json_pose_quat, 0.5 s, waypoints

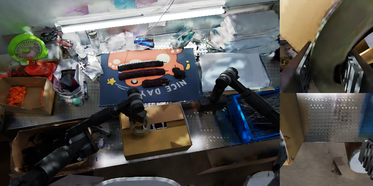R 473 -395 255, -13 -2 -99, 13 -99 0, 73. L 452 29 236, -9 5 -99, -51 -86 0, 25. Camera 53 -19 1314, 47 0 -88, -2 -100 -2
{"right": {"position": [0.473, -0.395, 0.255], "rotation": [0.004, 0.996, 0.063, -0.068], "gripper": 0.073}, "left": {"position": [0.452, 0.029, 0.236], "rotation": [0.013, -0.963, 0.265, 0.053], "gripper": 0.025}}

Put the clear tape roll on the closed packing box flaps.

{"right": {"rotation": [0.003, 0.996, 0.062, -0.068], "gripper": 0.072}, "left": {"position": [0.449, 0.009, 0.235], "rotation": [0.013, -0.971, 0.234, 0.054], "gripper": 0.000}}
